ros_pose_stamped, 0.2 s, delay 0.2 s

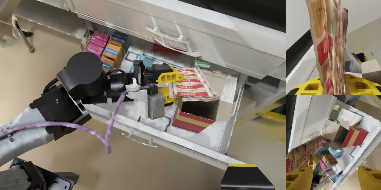R 179 -205 426, 75 7 -66, -58 -42 -70, 55. L 324 -70 357, 42 -91 -3, -73 -32 -60, 19. Camera 145 -63 806, 28 11 -95, 36 -93 0
right_pose: {position: {x: 0.1787, y: -0.2046, z: 0.4255}, orientation: {x: -0.776, y: 0.477, z: -0.329, w: 0.247}}
right_gripper: {position: 0.0552}
left_pose: {position: {x: 0.3243, y: -0.0697, z: 0.3571}, orientation: {x: 0.453, y: -0.556, z: 0.676, w: 0.169}}
left_gripper: {position: 0.0186}

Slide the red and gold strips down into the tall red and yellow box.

right_pose: {position: {x: 0.1615, y: -0.1526, z: 0.4318}, orientation: {x: -0.689, y: 0.585, z: -0.195, w: 0.380}}
right_gripper: {position: 0.0542}
left_pose: {position: {x: 0.2725, y: -0.1104, z: 0.3590}, orientation: {x: 0.231, y: -0.644, z: 0.681, w: 0.263}}
left_gripper: {position: 0.0124}
